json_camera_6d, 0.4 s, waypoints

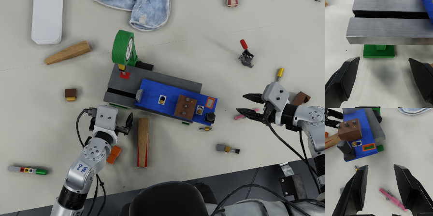R 208 -11 846, -79 -24 56, 49 -79 36, 35. L -124 11 927, 24 -64 73, 96 27 -9, 71. Camera 926, 0 -26 -97
{"right": {"position": [0.208, -0.011, 0.846], "rotation": [-0.362, -0.558, -0.747, 0.492, -0.795, 0.355], "gripper": 0.035}, "left": {"position": [-0.124, 0.011, 0.927], "rotation": [0.139, -0.723, -0.677, 0.960, 0.267, -0.088], "gripper": 0.071}}

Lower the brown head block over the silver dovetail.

{"right": {"position": [0.208, -0.012, 0.845], "rotation": [-0.363, -0.557, -0.747, 0.491, -0.796, 0.354], "gripper": 0.036}, "left": {"position": [-0.129, 0.004, 0.934], "rotation": [0.138, -0.720, -0.680, 0.965, 0.252, -0.071], "gripper": 0.072}}
